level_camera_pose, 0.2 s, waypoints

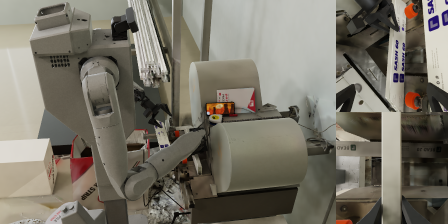R 143 1291 1506, -4 89 46, 99 -4 15, 21. L -15 1189 1654, 73 47 -50, -60 79 -14, 87. Camera 1340, 0 56 83, 100 0 0
R536823626496589546599496515021 L496797663573547450440579486087

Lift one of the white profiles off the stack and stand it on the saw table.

R536824627497589546599495514000 L492801667562560449426566487088
